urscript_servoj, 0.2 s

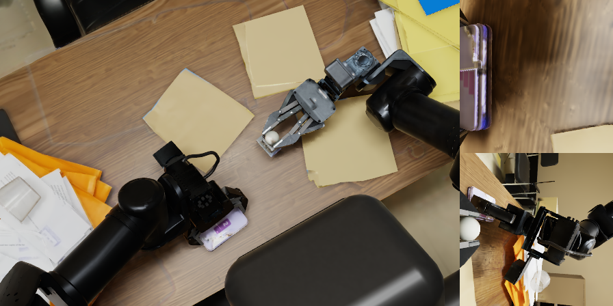R joints -15 -29 45 -47 -37 -46 86, 302 -124 99, -19 97 -11, 98 20 2, 25. L joints -36 28 -84 -84 149 23 74, 208 41 8, -40 -7 -92, 16 -99 0, 98. Camera 159 48 1157, 14 -8 -99, -48 -88 0
servoj([-0.2662, -0.5013, 0.7838, -0.8150, -0.6373, -0.7985, 1.4963]) # right
rq_move(195) # right
servoj([-0.6339, 0.4866, -1.4664, -1.4741, 2.5973, 0.4099, 1.2873]) # left
rq_move(22) # left

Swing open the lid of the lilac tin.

rq_move(227) # right
servoj([-0.6343, 0.4968, -1.4610, -1.5010, 2.6026, 0.3982, 1.3016]) # left
rq_move(39) # left
